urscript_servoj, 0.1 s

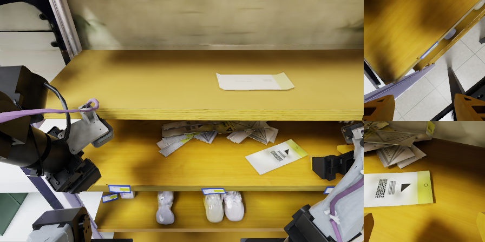R joints -67 90 38 -30 -62 -82, 230 -391 74, 84 29 -46, 34 -94 2, 93. L joints 6 32 49 -82 12 49, 116 210 172, 44 -15 -89, -66 -72 -20, 51. Camera -155 6 526, 76 1 -65, 0 -100 -1
servoj([-1.1641, 1.5677, 0.6603, -0.5185, -1.0881, -1.4292]) # right
rq_move(0) # right
servoj([0.1098, 0.5617, 0.8635, -1.4325, 0.2014, 0.8545]) # left
rq_move(115) # left

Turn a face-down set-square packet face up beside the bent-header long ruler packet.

servoj([-1.1601, 1.5714, 0.6545, -0.5149, -1.1362, -1.4067]) # right
servoj([-0.2987, 0.5233, 0.7894, -1.3087, 0.1060, 0.5068]) # left
rq_move(117) # left
